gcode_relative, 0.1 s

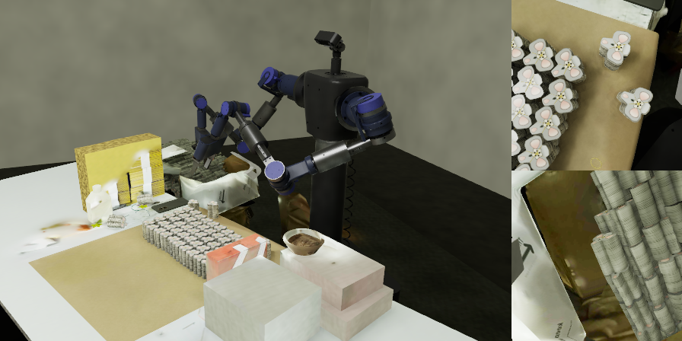R 422 -483 131, 1 -2 -100, 1 -100 2, 90. L 537 -53 249, 30 -35 -89, -77 -64 0, 90. Camera 942 1735 904, -32 -88 -34, -94 34 0

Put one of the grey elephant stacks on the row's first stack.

T2 G91 G1 X-1.1 Y-4.7 Z-3.7 A0.1 B0.0 C-1.4 S90.0
